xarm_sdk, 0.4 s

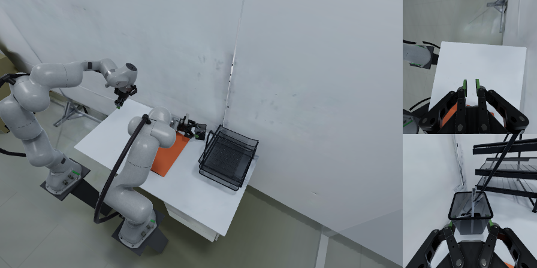R 667 -308 64, 32 -87 -37, -94 -34 -2, 77. L 495 224 232, -28 40 -87, 96 20 -21, 26. Camera -92 -736 1238, 52 28 -81, 48 -88 0
right.set_servo_cartesian([666.6, -308.5, 64.3, -177.2, -68.4, -72.5])
right.set_gripper_position(749)
left.set_servo_cartesian([495.0, 223.6, 232.3, -166.4, -25.9, 95.6])
left.set_gripper_position(257)

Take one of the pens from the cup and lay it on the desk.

right.set_servo_cartesian([654.6, -307.3, 84.4, -181.0, -68.3, -69.7])
right.set_gripper_position(365)
left.set_servo_cartesian([492.7, 225.4, 234.6, -166.6, -25.7, 95.7])
left.set_gripper_position(259)
